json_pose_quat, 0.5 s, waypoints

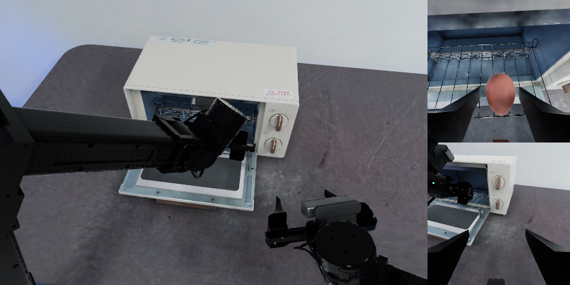R 245 -122 135, 91 23 -35, 25 -97 1, 88. L 402 49 97, 75 -5 -66, -9 -100 -2, 61. Camera -39 1 611, 64 8 -77, 12 -99 0
{"right": {"position": [0.245, -0.122, 0.135], "rotation": [0.067, -0.815, -0.107, -0.566], "gripper": 0.088}, "left": {"position": [0.402, 0.049, 0.097], "rotation": [0.010, 0.910, -0.044, 0.413], "gripper": 0.061}}

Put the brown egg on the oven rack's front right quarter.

{"right": {"position": [0.246, -0.122, 0.135], "rotation": [0.067, -0.814, -0.107, -0.566]}, "left": {"position": [0.351, 0.054, 0.140], "rotation": [0.008, 0.910, -0.044, 0.413], "gripper": 0.088}}
